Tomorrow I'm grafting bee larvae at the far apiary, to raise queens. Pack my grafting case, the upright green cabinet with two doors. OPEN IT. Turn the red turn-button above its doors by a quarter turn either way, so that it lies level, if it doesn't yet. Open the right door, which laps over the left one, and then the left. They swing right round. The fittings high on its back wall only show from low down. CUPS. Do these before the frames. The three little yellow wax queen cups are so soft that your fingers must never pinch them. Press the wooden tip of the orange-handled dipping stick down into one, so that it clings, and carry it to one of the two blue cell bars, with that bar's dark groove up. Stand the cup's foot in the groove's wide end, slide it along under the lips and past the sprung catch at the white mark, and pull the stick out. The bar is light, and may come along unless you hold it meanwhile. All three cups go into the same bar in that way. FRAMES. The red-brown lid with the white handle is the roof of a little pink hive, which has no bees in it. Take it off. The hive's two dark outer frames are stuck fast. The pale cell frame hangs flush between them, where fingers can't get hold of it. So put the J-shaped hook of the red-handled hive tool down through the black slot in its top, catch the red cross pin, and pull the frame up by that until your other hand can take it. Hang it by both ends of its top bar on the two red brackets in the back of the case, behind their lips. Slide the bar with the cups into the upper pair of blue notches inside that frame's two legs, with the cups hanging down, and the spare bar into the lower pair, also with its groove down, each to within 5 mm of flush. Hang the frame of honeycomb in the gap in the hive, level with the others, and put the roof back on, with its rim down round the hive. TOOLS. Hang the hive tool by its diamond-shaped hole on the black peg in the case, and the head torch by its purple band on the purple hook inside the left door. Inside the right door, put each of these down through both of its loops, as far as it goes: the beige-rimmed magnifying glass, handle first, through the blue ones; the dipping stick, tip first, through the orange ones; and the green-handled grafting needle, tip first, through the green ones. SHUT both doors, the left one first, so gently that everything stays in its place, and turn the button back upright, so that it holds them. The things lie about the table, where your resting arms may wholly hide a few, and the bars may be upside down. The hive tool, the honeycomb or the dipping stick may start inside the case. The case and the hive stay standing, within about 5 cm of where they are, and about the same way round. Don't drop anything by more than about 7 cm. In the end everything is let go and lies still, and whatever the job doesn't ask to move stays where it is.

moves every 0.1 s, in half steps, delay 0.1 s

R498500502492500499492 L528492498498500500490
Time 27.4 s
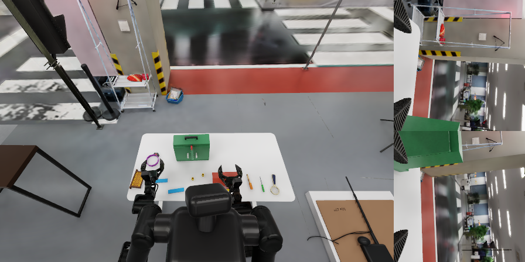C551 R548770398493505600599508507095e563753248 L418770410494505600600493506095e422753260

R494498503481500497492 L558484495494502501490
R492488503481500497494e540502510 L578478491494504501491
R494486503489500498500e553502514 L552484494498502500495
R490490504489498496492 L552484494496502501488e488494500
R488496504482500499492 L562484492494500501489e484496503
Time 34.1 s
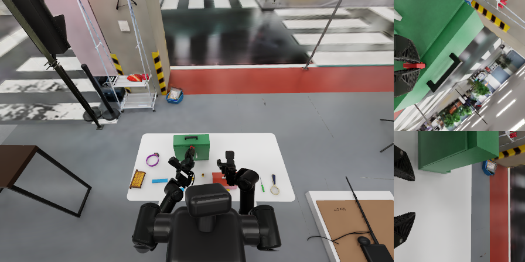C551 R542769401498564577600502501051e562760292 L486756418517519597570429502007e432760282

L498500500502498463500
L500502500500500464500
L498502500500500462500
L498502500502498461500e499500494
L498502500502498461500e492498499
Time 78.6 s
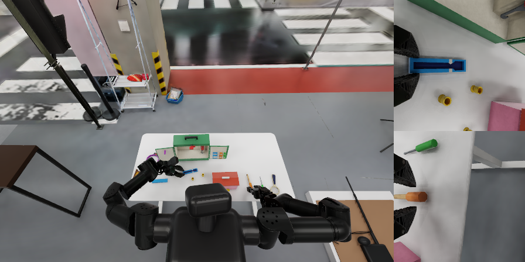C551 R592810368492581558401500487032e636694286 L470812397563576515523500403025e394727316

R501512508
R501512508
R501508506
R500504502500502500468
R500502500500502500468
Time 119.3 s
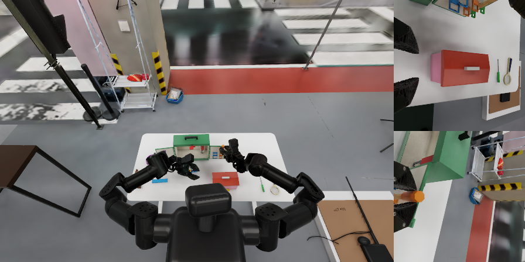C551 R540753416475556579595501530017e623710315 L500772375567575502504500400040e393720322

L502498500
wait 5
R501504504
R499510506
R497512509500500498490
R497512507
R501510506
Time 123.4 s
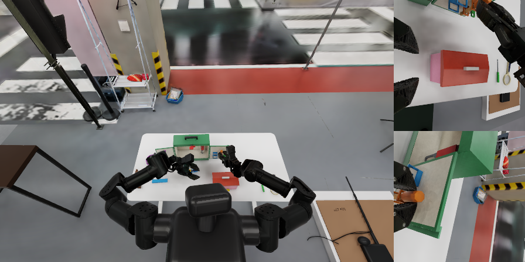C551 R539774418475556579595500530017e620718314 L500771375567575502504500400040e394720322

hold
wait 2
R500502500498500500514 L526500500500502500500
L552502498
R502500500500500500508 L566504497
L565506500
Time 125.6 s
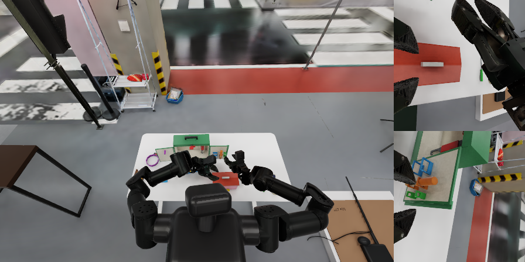C551 R551765406480554582597500524040e630709302 L532773373567574501502500400040e419730337

R512496498502502500500 L505502503
R506496499 L501504504
L499504504
L499504504
L497502505
L498502502
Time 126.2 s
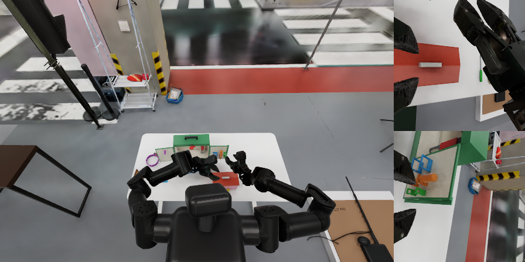C551 R553765406481553583597500523040e631708300 L533774374567574502502500400040e421731337

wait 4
L518522501500500500491
L535538500500500500491
L536540494498502500493
L530532495498502500494
L524528498
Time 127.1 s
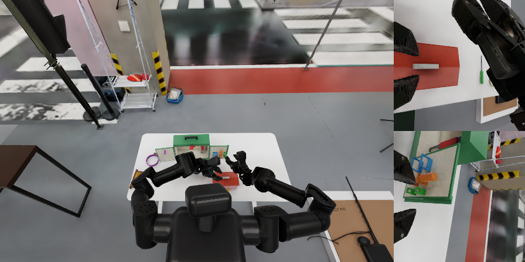C551 R553764406481553583597499523040e631707300 L538780375567575502503500400031e425733337

L522524496
L516520497
L510510496
L508508497
L510510498
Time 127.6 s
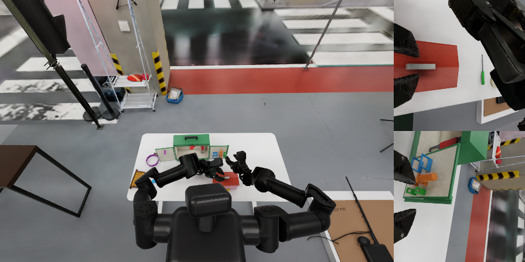C551 R553764406481553583597499523040e631707300 L542784375566575502502500400028e428734338

L512514498
L512512496
L512512496
L510508496
L504506497500500498472
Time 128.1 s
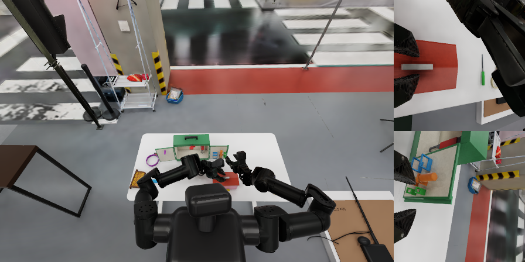C551 R553764406481553583597499523040e631707300 L544786375566575501502500400028e430735338

L502502498500500498472
L498502498500500500480
L498502500500500500491
L498502500500500500491
L498502500500500500491
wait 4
L500486500
L500470500
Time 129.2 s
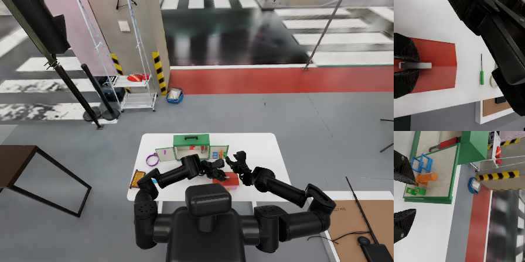C551 R553764406481553583597499523040e631708300 L545787374567574501502500400010e430735337

L494444499
L492422501
R483496505500502500500 L470428505
R467492509502504502500 L452442502
R453486512505504503500 L439454502
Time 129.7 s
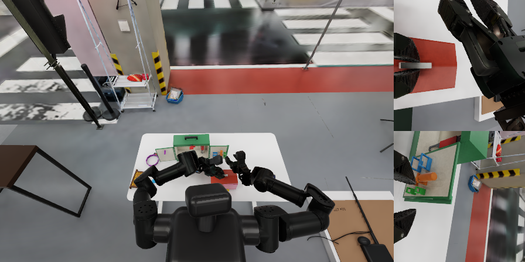C551 R552764406483552583598499521040e630709302 L539775374567575501502499400010e426732339

R457490511502504502500 L437464500
R453492510502504500500 L433476501
R455494511502504500500 L433484499
R453496510502504502506 L435498496
R457500511502504502506 L433510497
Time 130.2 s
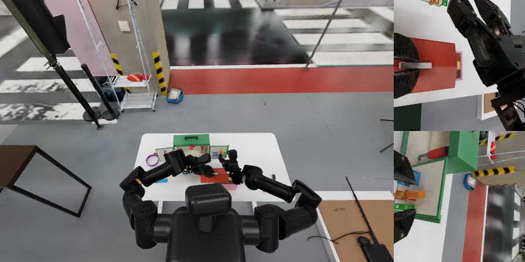C551 R541761409486550586599499516041e623717309 L522770374567574501502500400010e411727334

R455502509502502502505 L430518495
R457504511502504500500 L435526496
R457506511502504500500 L441534495
R455508509502504502500 L440542493
R473508506e473526508 L463528496
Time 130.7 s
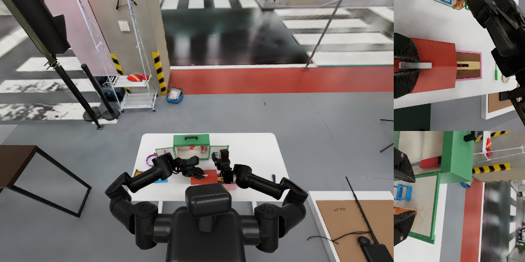C551 R531762412490548587599499512046e614725316 L506776373567574502502501400010e397724324

R470510505 L467532497
R467510509502504500500 L465540498
R457512509 L449558496
R470512503 L469534495
R474514504502502500505 L473536496
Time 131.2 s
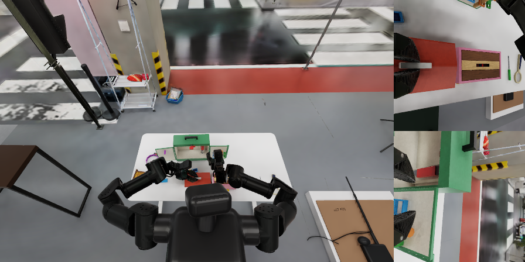C551 R523764414492546588600500510046e605731320 L495786373567574502502500400010e391722316

R467516509504506499505 L471544499
R456524505 L461558496
R459526507500504502500 L475554496
R463524508e452532502 L487546496
R462526504500502500500 L495538497
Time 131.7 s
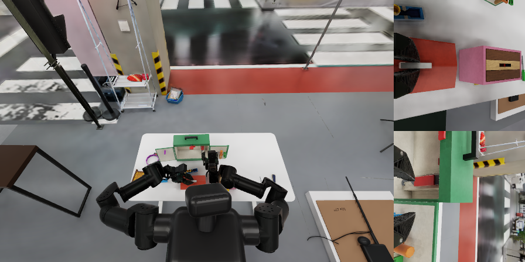C551 R515767416495544590600500505050e597736322 L488798373567575502502500400010e389723312

R478516504 L502520500
R483512505500502500500 L504514501
R482514503 L506512501
R480516501500502500500 L506514499
R484514501 L508510501
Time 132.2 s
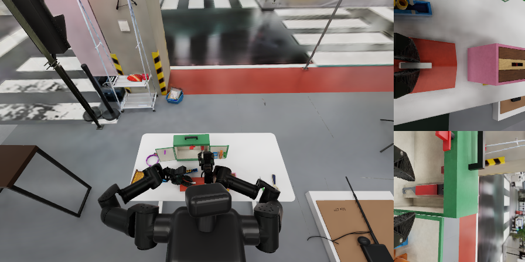C551 R510771418497543590600500503050e590741322 L486804372566575501502500400010e390725311

R484512501 L509510503
R484510501502500502500 L508508501
R484510503e480514491 L508510501
R486514498 L508506501
R494506499 L506502501
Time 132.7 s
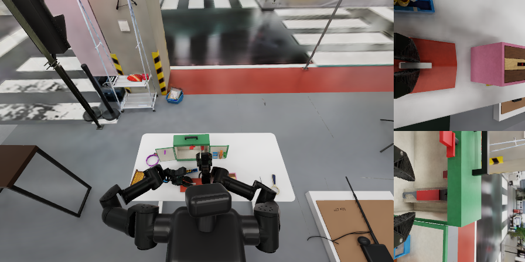C551 R507773418498542591600500503050e586743322 L487808372567575501502500400010e391726311

L506498501
R496500501 L506498501
R496500501 L506498501
R496500501 L506498501
L504498501
hold
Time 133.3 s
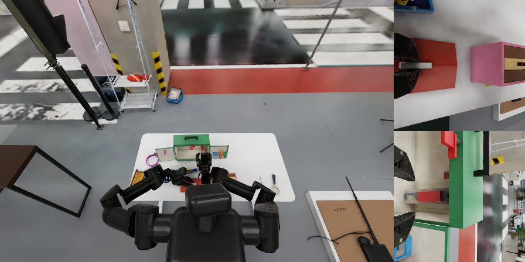C551 R506774418498542591600500502050e585743322 L487808372567574501502500400010e391726312

hold
hold
R498512527500502498487 L500498500500500500514
R499522555499502496487 L500498500500500500509
R502516548499502496490 L500498500500500500507
R505514542502502498491 L500498502500500500509
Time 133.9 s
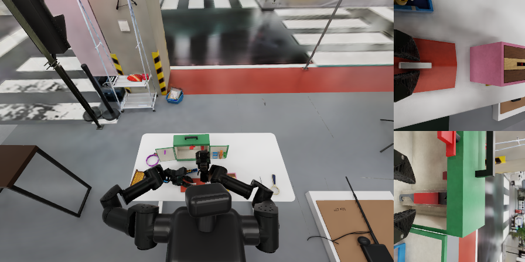C551 R505777424498543590600499502040e582743324 L487808372567574501502500400017e391726312

R499518543500500500494 L500498502500500500508
R503520542500500498495 L496494501500500500506
R504514540 L489488498
R504508522 L480478499
R503502508 L474476500
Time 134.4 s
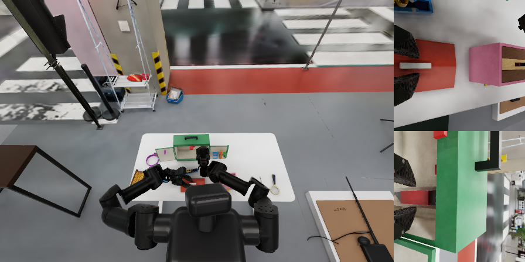C551 R505781434499543590600498503033e578742327 L486806372567574501502500400025e390725311

L476476502
L480480499
L484484501
L486488500
L488488500
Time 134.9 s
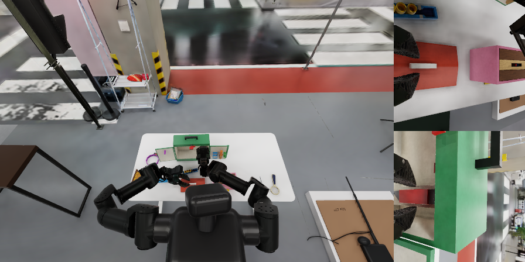C551 R506781434499543590600498502033e577742327 L482801372567574501502500400025e387721310

L490488500
L490488500
L490490500
R500500500500500500468 L494494499
R500500500500500500468e503494508
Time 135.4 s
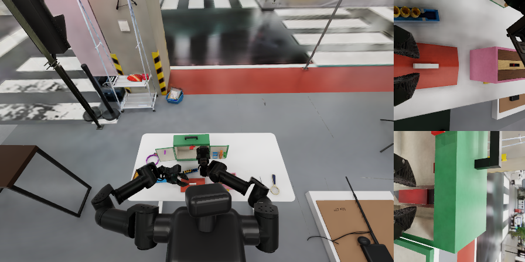C551 R506781434499542591600498502029e577741328 L479799372567574501502500400025e386719309

R500500500500500500476e503494508
R502502500500500500479
R504504499500500500479
R504502499500500500479
hold
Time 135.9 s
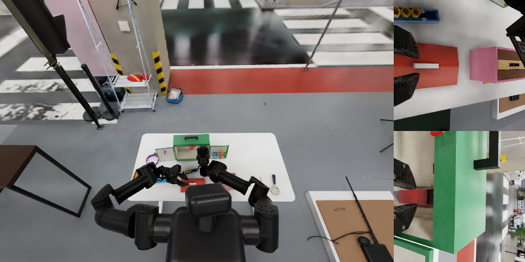C551 R506781434499542591600498502023e578741328 L479799372567574501502500400025e385719309

hold
hold
hold
R501494492
R499490484
R499492466 L515474506498510490500
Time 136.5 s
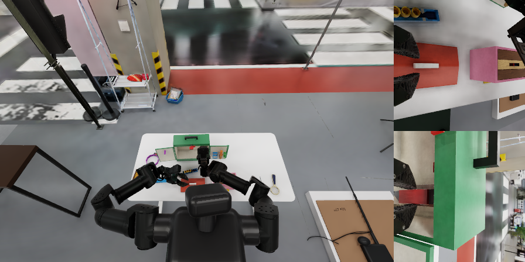C551 R506780434499542591600498502023e579741328 L479799372567574501502500400025e386719309

R498498452 L530448511495520481500
R498502460 L524456521497516484500
R496504450 L522462521500514486505
R500502435 L525458514497516484505
R498508427 L527454518497516482500
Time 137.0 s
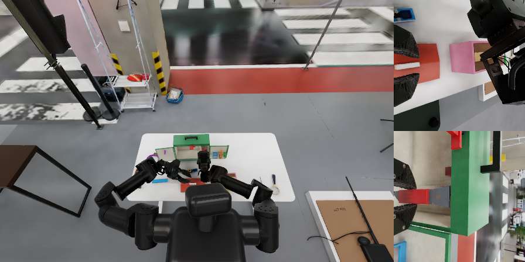C551 R507779423499542591600498502023e583743324 L485788373575565488487497401027e389721313

R507492432 L529450518495516483505
R520476436 L531448519495518481500
R520472448e530508463 L529454520497516482500
R530460445502500502490e540506457 L534448521497518480500
R549444437 L540434520494524477500
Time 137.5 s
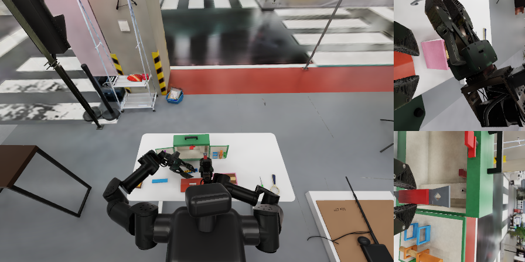C551 R511775407499542591600498502023e592744316 L492775376582551472470496405033e396725322

R549446441 L538436522496522476505
R540456447502498502490 L534448521497518480505
R538466449e543494451 L529454518495516483500
R540470449502500502490e541494443 L520472513498510490500
R542474447 L509492509
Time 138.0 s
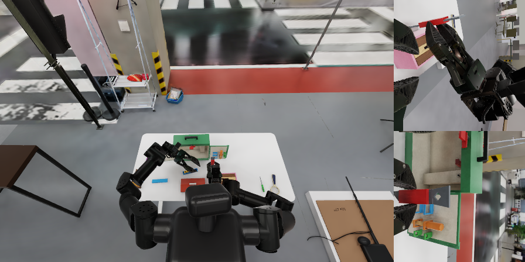C551 R523765393499540591600498502023e605741306 L500761379582535455452499412037e408728332

R544476446502500502490
R544482446
R544490444502500502490e549470437
R542494445e546468434
R525498466
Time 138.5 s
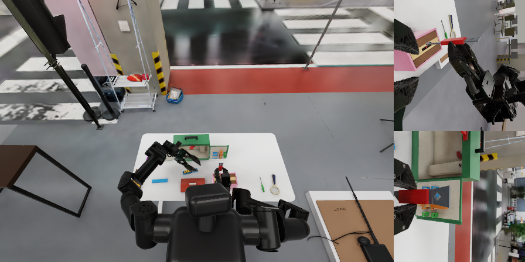C551 R534760379499538592600499502023e617734293 L500761380582534455452500412037e410727333

R522504474502500502490
R526508473
R527518467 Le492488503
R517510477 Le492488503
R507516493 L496502501
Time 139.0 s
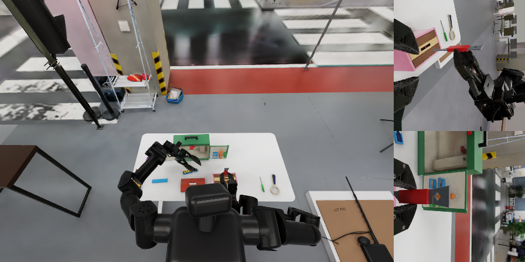C551 R541761372499537593600500501023e623728285 L501761380582534454452500413037e410727333

R499518504e495508483
R499520506e493512483
R501514508
R501512508
R499512508
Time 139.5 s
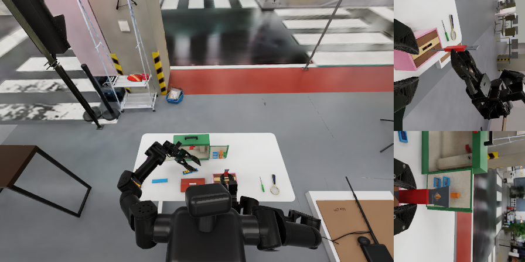C551 R542765373499538593600500502023e623729283 L500761380582534455452500412037e409726333

R497512509
R499510504
Le494490503
Le494490503
L496502501
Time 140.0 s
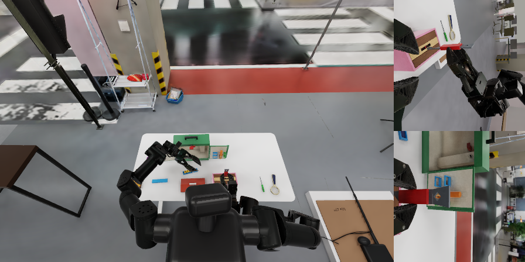C551 R542767374499537593600500501023e622729283 L501761380582534455452500412037e409725334

L498502502
hold
hold
hold
hold
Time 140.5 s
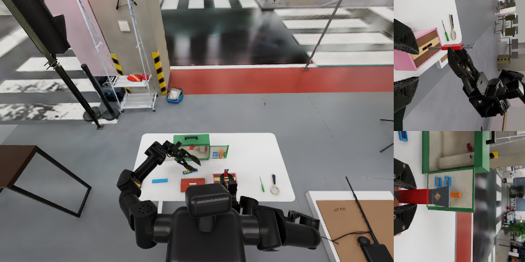C551 R542768374499537593600500502023e622730282 L500761380582535455452500412037e409725334

hold
hold
R496502503
R494506503
R492508503
R492508503
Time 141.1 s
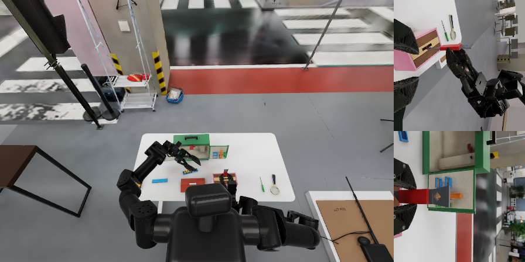C551 R541768374499538593600500502023e621731282 L500761380582534455452500412037e409725334

R494508503
R498510502
R500512502
R500514502
R500510500
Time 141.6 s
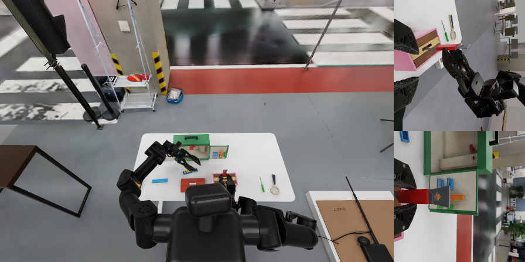C551 R540771375498537593600500502023e620732282 L500761380582534455452500412037e409725334

R500510500e496506486
R500512500e493506485
R504514501
R502512502
R502512502
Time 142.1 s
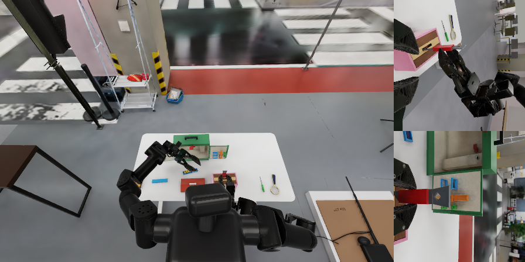C551 R540774374498538593600500502023e619734280 L500761380582534455452500412037e409725334

R500512500
R500508500
R500502500
hold
hold
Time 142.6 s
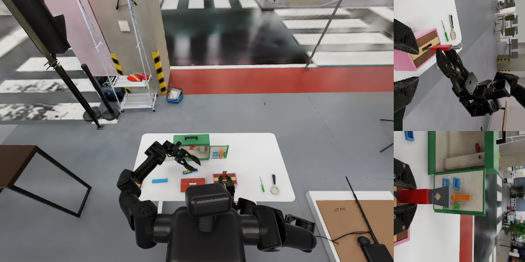C551 R540776375499538593600500502023e619734280 L500761380582534455452500412037e409725334

R510500500
R520500501
R520492501
R512482502
R507474503
R505470503
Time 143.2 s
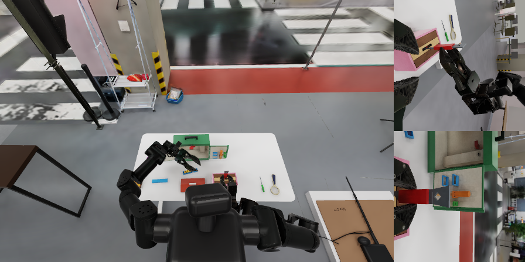C551 R543774374498538592600500502023e621731280 L500761380582534455452500412037e409725334

R503454504
R503440504
R501432504
R501432504
R501432504
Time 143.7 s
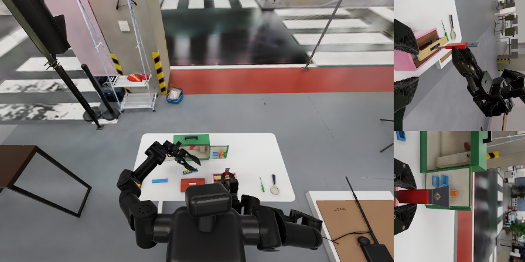C551 R543763374499539592600500502023e624728282 L500761380582534455452500412037e409725334

R501432504 Le494490503
R497436509504494499490e509486509 Le494490503
R492438513504490499490e511482508 L496502499
R484456525504480499490
R470470537506470501490
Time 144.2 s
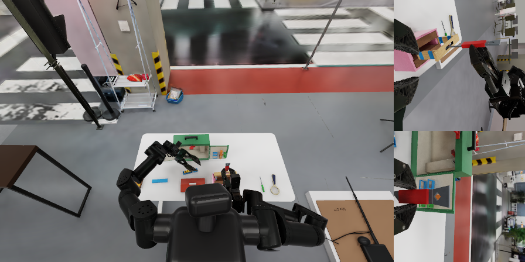C551 R541749376492538592600500508023e626723285 L500761380582535455452500412037e408724335

R474484541506468499490
R476490538506468499490
R481492533506468499490
R484492527504466499490
R489492522504466497490
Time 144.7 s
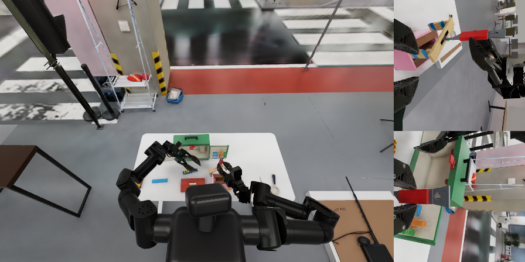C551 R532746383463535586592501539023e632711288 L500761380582534455452500412037e408724334

R493492519504466497490
R496492511502466498490
R501492508502468498490
R505490503502468498490
R508490499501470496490
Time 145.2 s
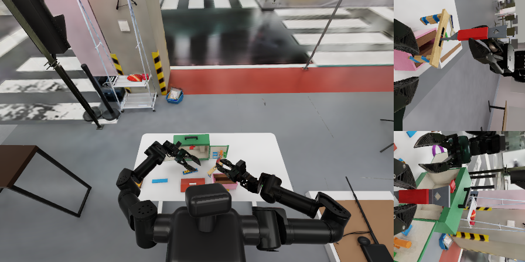C551 R528745384436534569574501568023e635699288 L500761380582534455452500412037e408724334

R512488496501474496490 L521508491
R512490496499478496490 L538516482
R512492498500484498490 L540518473
R509492503502492498490 L523512482
R508494501502492498490 L518510487
